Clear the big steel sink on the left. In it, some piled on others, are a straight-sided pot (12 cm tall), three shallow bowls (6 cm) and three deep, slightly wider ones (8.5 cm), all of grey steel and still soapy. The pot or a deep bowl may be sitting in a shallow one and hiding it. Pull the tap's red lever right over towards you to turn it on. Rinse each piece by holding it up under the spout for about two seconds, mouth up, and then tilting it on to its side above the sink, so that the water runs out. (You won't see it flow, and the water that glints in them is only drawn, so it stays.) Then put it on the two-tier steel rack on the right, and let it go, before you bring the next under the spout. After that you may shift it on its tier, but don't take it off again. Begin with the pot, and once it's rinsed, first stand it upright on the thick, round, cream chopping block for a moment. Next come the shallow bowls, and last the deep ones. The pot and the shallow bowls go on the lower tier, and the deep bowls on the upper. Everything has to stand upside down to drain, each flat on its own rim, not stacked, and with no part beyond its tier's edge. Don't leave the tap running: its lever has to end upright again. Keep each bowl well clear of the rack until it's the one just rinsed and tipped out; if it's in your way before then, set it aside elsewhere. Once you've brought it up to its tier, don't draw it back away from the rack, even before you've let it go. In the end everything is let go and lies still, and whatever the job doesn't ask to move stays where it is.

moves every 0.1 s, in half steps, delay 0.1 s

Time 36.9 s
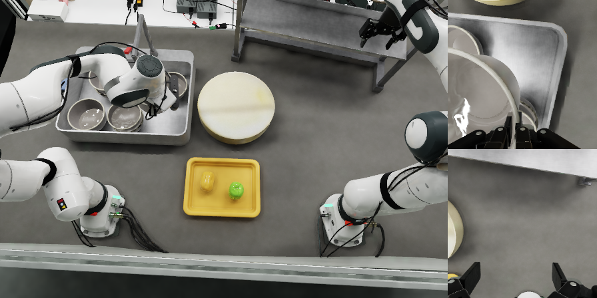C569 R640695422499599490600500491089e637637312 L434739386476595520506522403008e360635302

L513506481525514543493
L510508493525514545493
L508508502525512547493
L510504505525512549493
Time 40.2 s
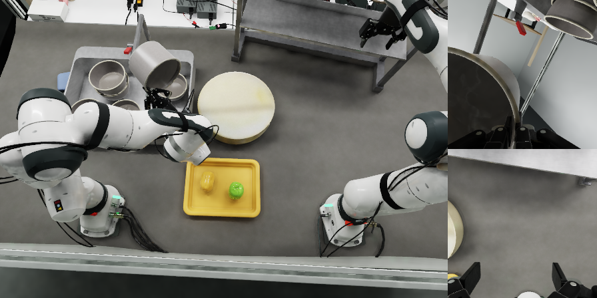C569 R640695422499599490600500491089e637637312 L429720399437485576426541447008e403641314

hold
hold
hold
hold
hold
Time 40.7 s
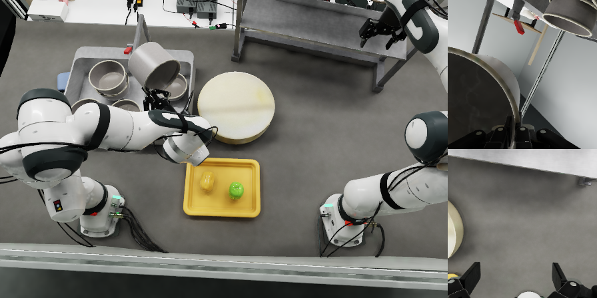C569 R640695422499599490600500491089e637637312 L429720399437484576425540446008e403641314

R472510502498486508460 L526508502486504493493
R446520503499472514460 L552516501471508486493
R420530503497460522460 L576524501458510477493
R406538504495454524474 L586524497450510471493
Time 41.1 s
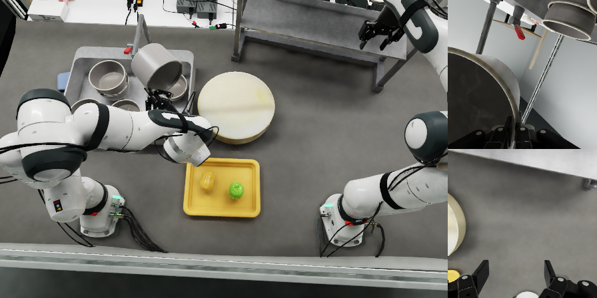C569 R637695422496599489600504498064e637637312 L432722400439490579424536446008e402640313

R404542506496452526490 L586522491446508467493
R404544508498450526500 L581526485444506465493
R406542510498450528500 L581528485444506465493
R406542510498452528500 L581532487444506465493
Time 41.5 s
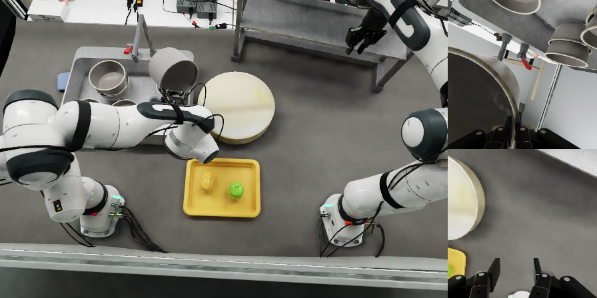C569 R623700422488598484596515521046e636638315 L446725400445516582424531443008e397638311

R404540510500452530500 L582534491444506465493
R404540510502452530500 L584536493444506465493
R402538510504452530500 L586534495444506465493
R402538510506454530500 L590532494444506465493
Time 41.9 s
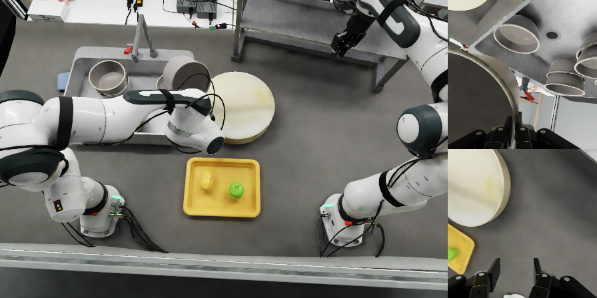C569 R609706423479596479585528544046e634639319 L457730399453544577424525440008e393637310

R428528508505468524500 L570520494458502473493
R428528508510470525500 L574518493460504472493
R422530507514468527500 L582520491456504471493
R438524504511474523500 L572518492464504474493
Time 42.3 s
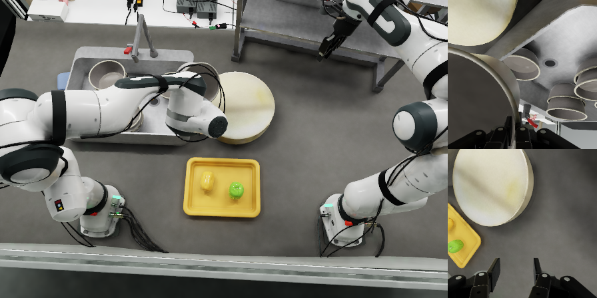C569 R598710424472593478572536559046e633640322 L466734398461564567424519438008e392637312

R432528500514474525500 L580518497462504472493
R422532503516472529500 L590522498456504471493
R412536503522470535500 L606528495450506467493
R408538502526470536500 L614528501448506465493
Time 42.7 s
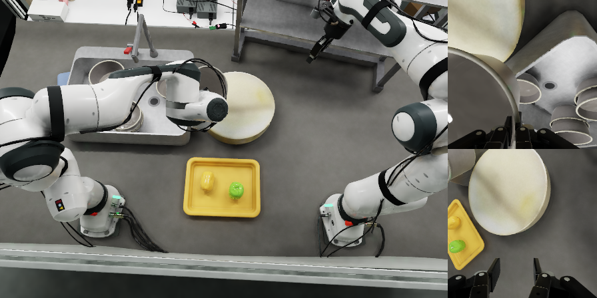C569 R588714425463591480558540571046e632640322 L473737396470579554423514438008e392637313

R410538500528472536500 L621528507448506465493
R414536497530474536500 L623528506448506465493
R417532493532476538500 L627528508448506463493
R419528491534478538500 L627526508448506463493
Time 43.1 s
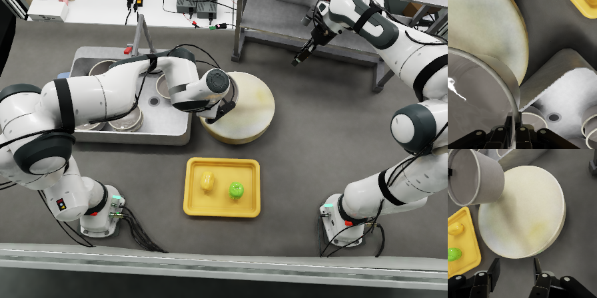C569 R574720428449585485539538584046e631640322 L485742395482593532421506439008e397639317

R421526489536480538500 L619528511454504465493
R423524489536482538500 L611530513460502468493
R425524489536482536500 L595544512470500474493
R433522488532484532500 L583552511479498477493
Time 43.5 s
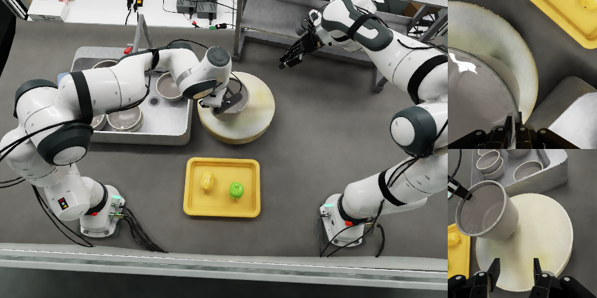C569 R561724428434575492522529593046e631640321 L495748394493599511419501442008e403643323

R449518489526488524500 L569544508485496479493
R457514493521490521500 L559538506489496481493
R462512496519492519500 L551528507493494482493
R466512500517494517500 L547522509495494482493
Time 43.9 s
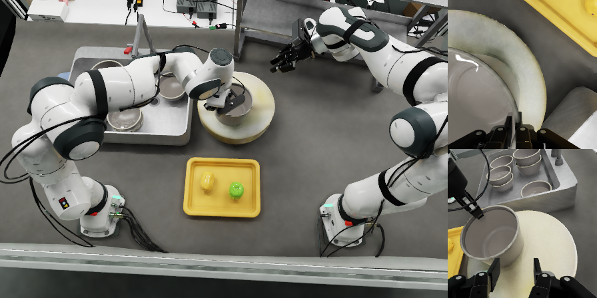C569 R553727427425566495511520597046e630640321 L499756395496600505418500443008e408646327

R470514502515496513500 L540520506493492484493
R474514504513496511500 L538518506493492484493
R474514504511496511500 L534516504493492486493
R474512504511496511500 L534516504493492486493
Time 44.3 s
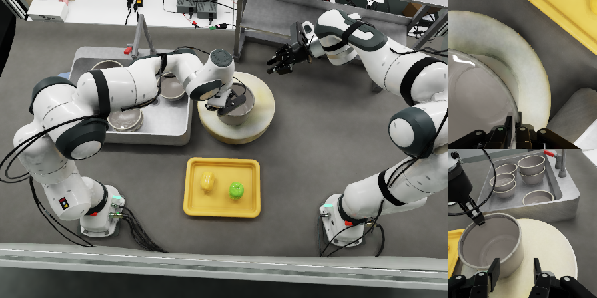C569 R549728427422562497507514599046e629640322 L501757395497600506418501443008e409646327

R474514504511496511500 L534514502493492486493
R474514504511498511500 L532514502493492486493
R478512503509498509500 L532514502493492486493
R486510503506500506500 L532514502493492486493
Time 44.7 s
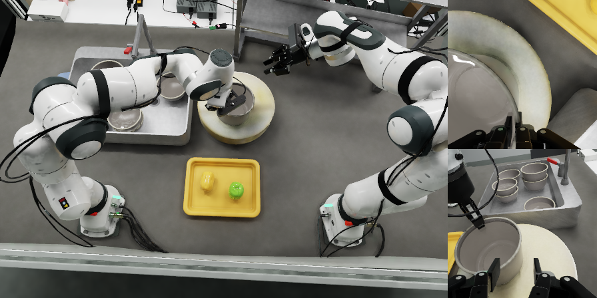C569 R546729427419558497504511599046e629641323 L501757395497600506418501443008e409646327

R490508503504500504500 L532514502493492486493
R492506502 L532514502493492486493
R492504502 L528512502493494488493
R492504502 L520508503494496492493
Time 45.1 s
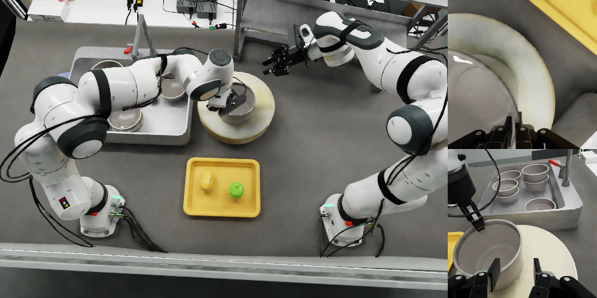C569 R546729427418558497503510599046e629641324 L503758395501600505419503442008e409647328

R492504502 L512504501
R492504502 L510504501
R494506502 L510504501
R496506500 L510504499
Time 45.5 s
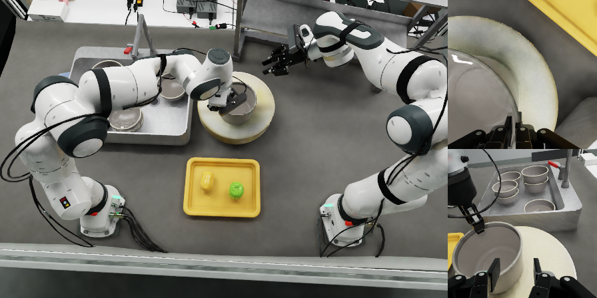C569 R545729427418557497503509600046e629641324 L504758395503600503419504441008e409647329

R498504500 L510504499
L508504500
L506504500
L506504500
